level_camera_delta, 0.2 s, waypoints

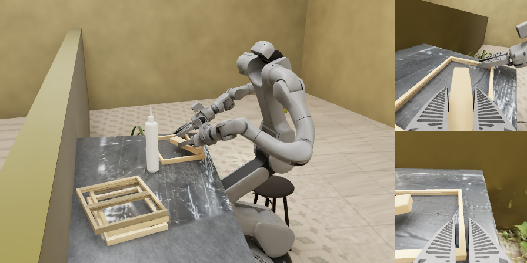R -117 757 2024, -83 50 -25, -29 0 96, 29. L -63 725 1812, -56 46 69, 77 -2 64, 58. Camera 780, 0 34 94, 100 0 0

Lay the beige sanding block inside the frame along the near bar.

R501490500500500500502 L487495529500519502460
